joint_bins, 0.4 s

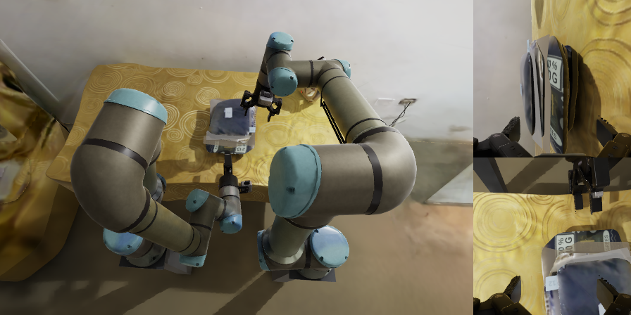R joints 95 -85 101 -101 -81 10, 471 -84 219, -12 16 -98, 9 98 15, 87. L joints -7 -75 149 -126 -23 143, 350 26 76, 95 12 -30, -30 0 -95, 88. Camera -145 -45 974, 49 3 -87, 6 -100 0

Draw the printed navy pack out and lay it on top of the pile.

170 164 120 122 119 171 255 128 128 128 128 128 128 255
